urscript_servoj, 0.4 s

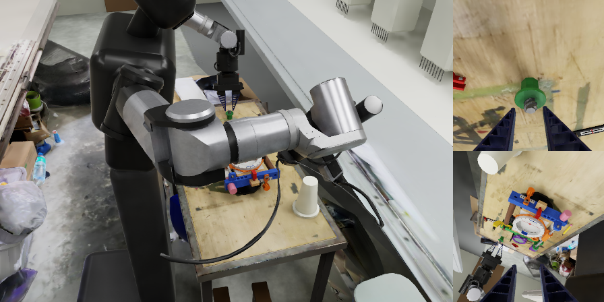R joints -75 -92 60 -85 -140 86 -23, 348 -251 309, -5 59 -80, -82 -48 -31, 25. L joints -21 88 -39 -92 107 60 -1, 285 392 47, -1 -26 -97, 100 0 -1, 30. Camera 113 -981 905, 9 78 -62, 99 -12 0
servoj([-1.3102, -1.5986, 1.0471, -1.4826, -2.4504, 1.4949, -0.4016]) # right
rq_move(192) # right
servoj([-0.3704, 1.5335, -0.6891, -1.5994, 1.8689, 1.0433, -0.0114]) # left
rq_move(181) # left

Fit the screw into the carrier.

rq_move(190) # right
servoj([-0.3761, 1.5140, -0.6986, -1.5900, 1.8526, 1.0358, -0.0203]) # left
rq_move(179) # left
